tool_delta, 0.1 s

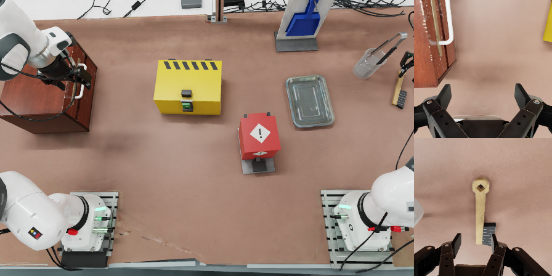R 826 970 592, -22 87 -44, 92 3 -40, 55. L -483 734 438, 0 100 0, 100 0 0, 88. Camera 1038, -4 95 32, 100 5 0

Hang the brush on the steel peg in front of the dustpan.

R522504521501499501499 L500500500
